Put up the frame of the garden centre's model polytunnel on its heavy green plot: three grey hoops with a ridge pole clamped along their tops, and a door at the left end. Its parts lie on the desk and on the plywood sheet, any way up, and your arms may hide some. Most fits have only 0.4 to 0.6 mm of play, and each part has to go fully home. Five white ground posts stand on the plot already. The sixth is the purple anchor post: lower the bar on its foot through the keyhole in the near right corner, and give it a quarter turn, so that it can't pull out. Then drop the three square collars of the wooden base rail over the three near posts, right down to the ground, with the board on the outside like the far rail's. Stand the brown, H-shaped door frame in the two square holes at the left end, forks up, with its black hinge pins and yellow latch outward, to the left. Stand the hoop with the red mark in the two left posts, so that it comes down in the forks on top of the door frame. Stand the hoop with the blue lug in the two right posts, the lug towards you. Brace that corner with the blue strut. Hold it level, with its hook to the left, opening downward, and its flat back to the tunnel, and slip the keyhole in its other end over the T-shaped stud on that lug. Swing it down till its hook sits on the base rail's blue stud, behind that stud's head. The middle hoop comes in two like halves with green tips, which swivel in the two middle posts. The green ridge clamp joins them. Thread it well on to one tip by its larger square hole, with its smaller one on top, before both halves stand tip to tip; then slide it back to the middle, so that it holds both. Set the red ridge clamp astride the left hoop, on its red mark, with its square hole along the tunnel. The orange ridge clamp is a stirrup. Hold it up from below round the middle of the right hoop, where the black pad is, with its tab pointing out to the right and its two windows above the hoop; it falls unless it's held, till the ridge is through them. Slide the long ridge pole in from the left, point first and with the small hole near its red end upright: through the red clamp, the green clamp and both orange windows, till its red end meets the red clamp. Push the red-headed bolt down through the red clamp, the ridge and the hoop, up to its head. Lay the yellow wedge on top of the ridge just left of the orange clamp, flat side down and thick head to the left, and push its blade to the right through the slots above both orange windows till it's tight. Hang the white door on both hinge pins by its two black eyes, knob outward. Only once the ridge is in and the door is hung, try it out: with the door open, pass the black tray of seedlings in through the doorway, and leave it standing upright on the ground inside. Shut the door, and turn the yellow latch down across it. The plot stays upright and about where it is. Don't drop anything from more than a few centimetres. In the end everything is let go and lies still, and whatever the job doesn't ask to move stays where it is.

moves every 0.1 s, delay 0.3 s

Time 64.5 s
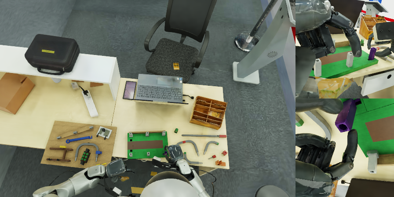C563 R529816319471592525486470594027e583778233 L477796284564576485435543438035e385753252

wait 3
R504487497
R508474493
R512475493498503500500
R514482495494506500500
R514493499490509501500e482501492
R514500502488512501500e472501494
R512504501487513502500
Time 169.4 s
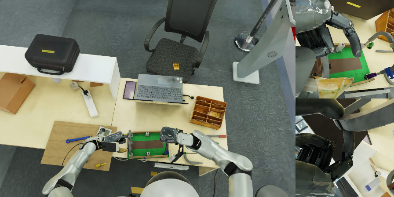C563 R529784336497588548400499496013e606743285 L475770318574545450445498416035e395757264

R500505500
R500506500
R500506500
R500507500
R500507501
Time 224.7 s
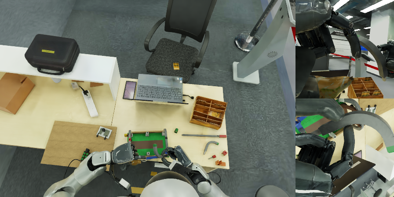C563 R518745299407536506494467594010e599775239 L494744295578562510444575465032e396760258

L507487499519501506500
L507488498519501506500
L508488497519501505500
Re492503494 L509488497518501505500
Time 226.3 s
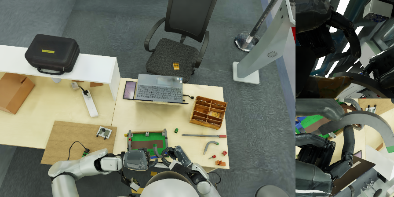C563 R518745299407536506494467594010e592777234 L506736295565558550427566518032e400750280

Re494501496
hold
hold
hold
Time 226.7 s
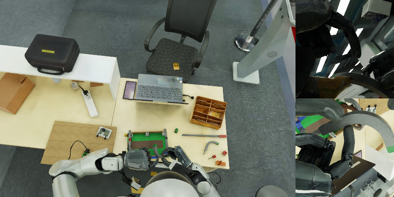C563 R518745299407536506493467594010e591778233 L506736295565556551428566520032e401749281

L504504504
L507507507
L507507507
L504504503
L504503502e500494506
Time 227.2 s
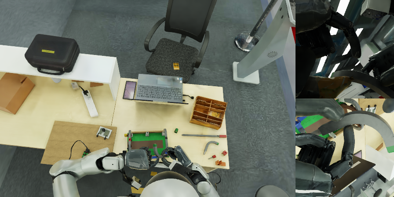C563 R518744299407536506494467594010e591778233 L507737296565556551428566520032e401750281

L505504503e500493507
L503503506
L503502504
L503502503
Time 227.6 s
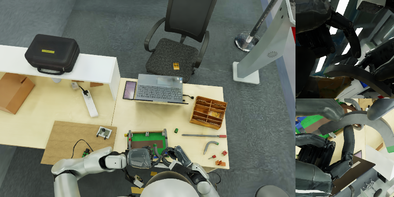C563 R518744299407536506494467594010e591778233 L510739298565556551428566520032e403750282

L504502503
L504502503
L502501501e500496504
Le498495504
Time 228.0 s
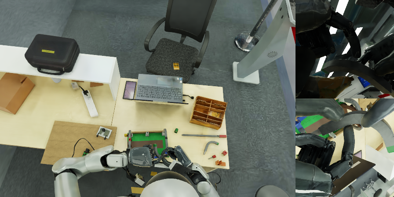C563 R518744299407536506494467594010e591778233 L511740300565556551428566519032e403749283

hold
hold
hold
L500499501500499500470
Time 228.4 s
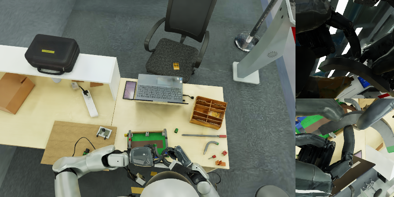C563 R518744299407536506494467594010e591778233 L512741300565556551428566520032e404748284

L500500501500499500470
L500500500500500500492
L500500500500500500492
L500500500500500500492
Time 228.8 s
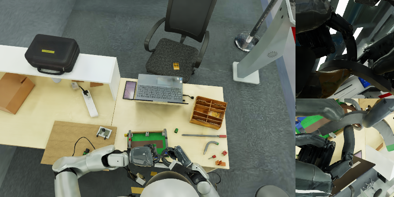C563 R518745299407536506493467594010e591778233 L512741300565556551428566519012e404748284

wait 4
R500500500500500500524
R500500500500500500524
R500500500500500500514
hold
hold
hold
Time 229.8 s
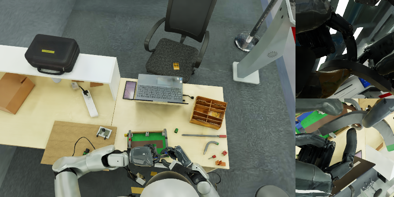C563 R518744299407536506494467594024e591778233 L512741300565556552428566519012e404748284

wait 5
R508497499
R515495499
R516496499
R509498499
R507498500
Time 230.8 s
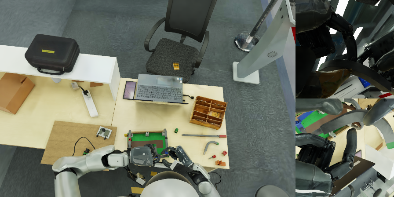C563 R520743299407535506494467594024e592777233 L512741300565556552428566519012e404748284

R508498500e498500496
R508498500e498501496
R507497499
R506498499
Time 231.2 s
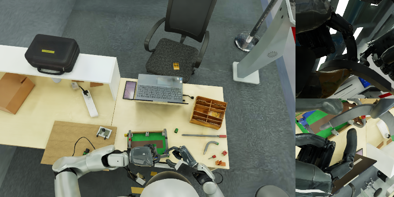C563 R524742299407536506494467594024e595777233 L512741300565556552428566519012e404748284

R506499499
R506499499
R505499500
R502500500
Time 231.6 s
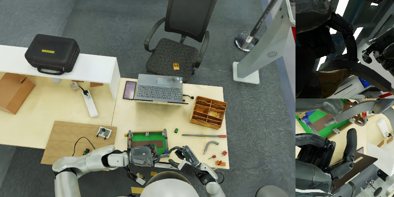C563 R527741299407535507494466594024e595777232 L512741300565556552428566519012e404748284

Re496501499
hold
hold
hold
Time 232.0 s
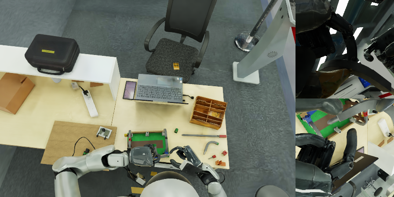C563 R528740298407536506494467594024e596776232 L512741300565556552428566519012e404748284

hold
R504515503496500501514 L498510504498499505492
R507529506491499503514 L496519509496498510492
R508533506490500503508 L495519510496498511492
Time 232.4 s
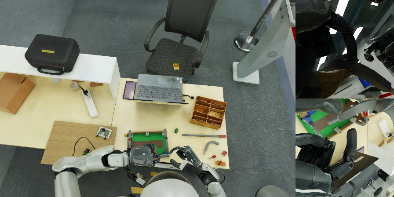C563 R528740298407536506494467594024e596777231 L512741300565556552428566519012e404748285

R508532506490500503500 L495518510495499511492
R508534506489500503500 L495521511495498512492
R508532507490500503500 L496519511496498511492
R507532506490500503500 L496518510496499510492e502489510
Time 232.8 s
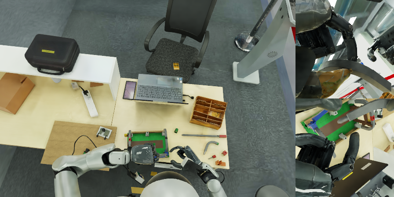C563 R530750300405532502494476597035e598776227 L510748303556567549419557514012e404746286

R508535507490500503500 L496520511495498511492e503489510
R508532506490500503500 L495517512496498511492
R508532506490500503500 L496517510496499510492
R508534506490500504500 L496520511495498511492
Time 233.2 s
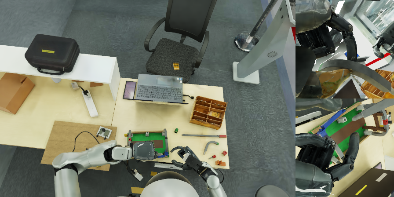C563 R533764303404527497494490599035e599776224 L508757307543578545411544508012e405744289

R508532506490500503500 L497519509496498511492
R504517504495500501500 L497521511495498512492
R502503502 L495526514493498515492
L495527515493498516492
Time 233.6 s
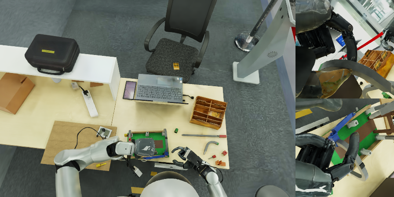C563 R536777305403522493494504600035e600775224 L506765312528587540404529503012e407741292

L497523513495498514492
L499515509497499509492
L500513505498500505492
L499514504498499504492
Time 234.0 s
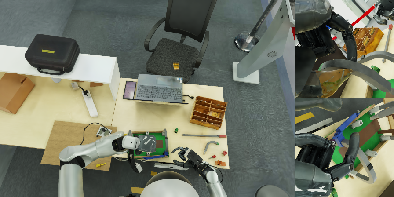C563 R537780306402521493494507600035e600775224 L503776317507595532400508498012e412739295

L499514503499499503492
L500512501499500503492
L500510500
L501507501499500501492
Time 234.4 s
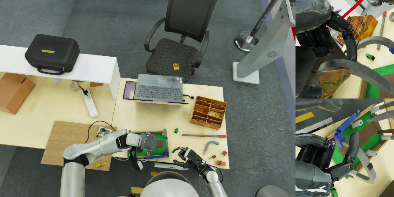C563 R537780306403521493494507600035e600775224 L502782320499596528400500496012e416739297

L500507501
L500507500499500502492
L500507500
L500506500
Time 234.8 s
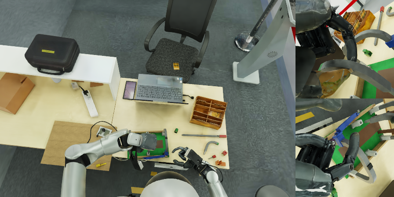C563 R537780306403521493494507600035e600775224 L502786320496596527400497496012e418739297

L500504500
L500503500
hold
hold
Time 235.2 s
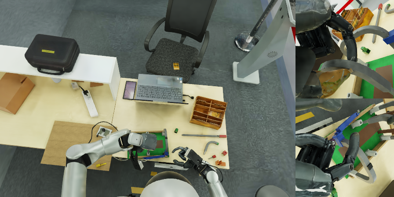C563 R537780306402521493494507600035e600775224 L502788321495596526400496496012e418740297

hold
L501502498499501501492
L501503498
L501503499
L501504500
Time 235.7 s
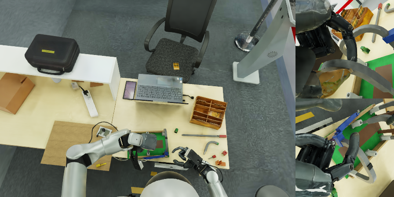C563 R537780306402521493494507600036e600775224 L502789321494596526400495496012e419740297

L501506500
L500505500
L500505500
L500505500
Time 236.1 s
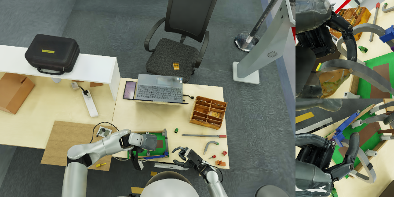C563 R537780306402521493494507600036e600775224 L502790320494597525400495497012e419740297

L500506500
L500505500
L500505500
L500505500
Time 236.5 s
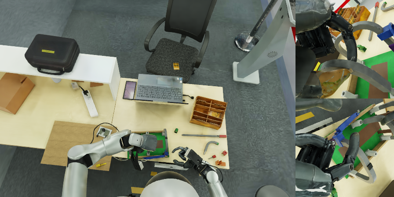C563 R537780306402521493494507600036e600775224 L502792320494597526400495497012e420741296

L500506499
L500505499
L500505500
L500506500
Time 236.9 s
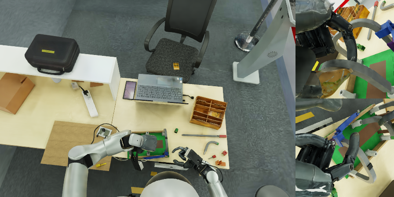C563 R537780306402521493494507600036e600775224 L502794320494597526400495497012e420742296

L500506500
L500505500
L500502499
L500500500
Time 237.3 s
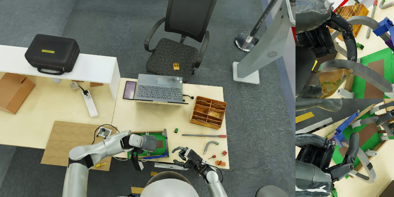C563 R537780306402521493494507600036e600775224 L502796320494597526400495497012e420743296

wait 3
L500500500500500500521
L500500500500500500521
L500500500500500500513
hold
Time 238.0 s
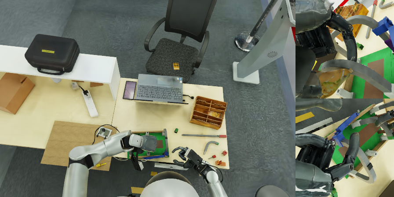C563 R537780306402521493494507600036e600775224 L502796320494597526400495497012e421743295

hold
hold
hold
hold
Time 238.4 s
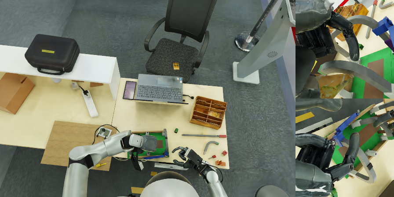C563 R537780306402521493494507600036e600775224 L502796320494597526400495497024e420743296

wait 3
R505508512499504495496 L501489497
R510515524498507489500 L501477494
R509513523499506490500 L501476497
R509513523499506490500 L495478497499497498514
R511517526498507488500 L491476494497494497514
R508513522499506491500 L490481495498494497507
R508512522499506491500 L486485494496492496500
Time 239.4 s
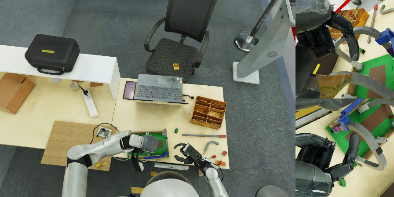C563 R541785314406534500503509600036e599776229 L503789318495597525400496496027e419741296

R510517526498507488500 L480484492493489495500
R509513523499506490500 L481488494495490496500
R508512522499506490500 L481488494495490495500
R510516526498508488500 L480485492493488494500
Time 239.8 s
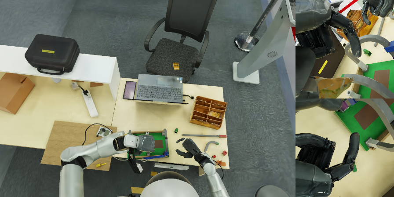C563 R545791324413548508514510598036e598776235 L499780315498598519401501486035e412741294

R508513522499506491500 L481489493494490496500e477499488
R507513522499506491500 L481489492494490496500e477498486
R510517526498507488500 L479484493494488495500
R507512522499506490500 L481488494495490496500
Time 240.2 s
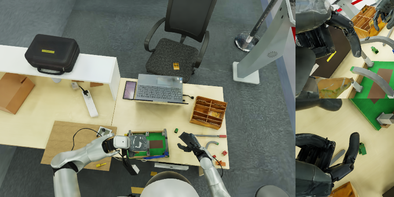C563 R549797334423562515525508596036e595776242 L492774312504599511405507471035e403743288

R508512523499506490500e483498517 L481489493494491496500
R509515524498506489500e480497519 L481486492494489495500
R507513522499506492500 L482489493495490496500
R502512517500504494500 L485493493495493497500
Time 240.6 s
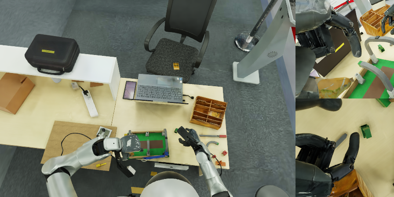C563 R553803343435573521535505593036e592774249 L485767309511599504410511457035e394743282

R498513512499502496500 L488494495496494497500
R497511509499502497500 L491494497497495498500
R498509508500502497500e484498506 L493495497498496499500
R497507506e484499504 L494496498499497499500
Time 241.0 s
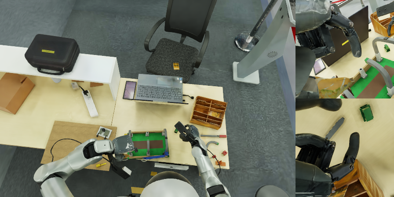C563 R556809351446581524542502591036e586773256 L479762306517599498417513445035e388743276

R497507504499501500500 L494498498499497499500
R499506504 L495498499499497499500
R499504504500501498500 L496498498
R499504503 L497497499499498499500
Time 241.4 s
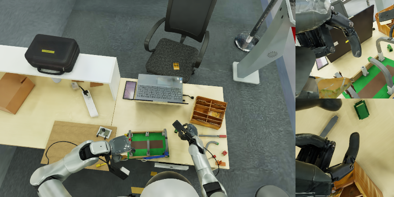C563 R555813354449582524544501590036e581772259 L477760305519598497421514441035e386742273

R498505503 L497497499
R499504503500501499500 L497498499499498499500
R499502502e492500501 L498499500
Re493500499
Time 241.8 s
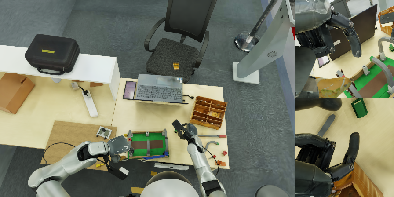C563 R555815355451583525545500589036e580771261 L475759305521598496423514438035e384742272

R498501498
R499502497
R499502498
R500502499
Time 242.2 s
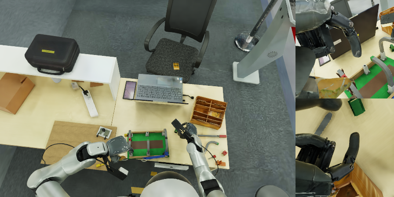C563 R555815357452584526546499589036e578771262 L475759305521598495423514437035e384742271

R500502499
R499502499
R499502499
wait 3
R496506500
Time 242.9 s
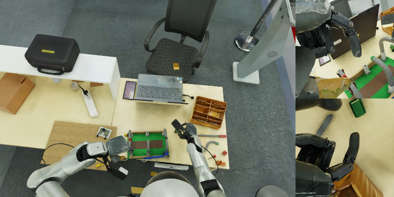C563 R555815356452584525546500589036e578771261 L475759305522598496424514437035e383741271

R493511501
R492511502
R495505502
R496504502
R496505502
R496505502
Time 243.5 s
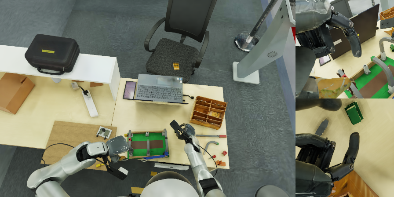C563 R553819356452584525546500589036e576770263 L475759305522598496424514437035e383741271

R497504502
R496504502
R496505502
R497503502
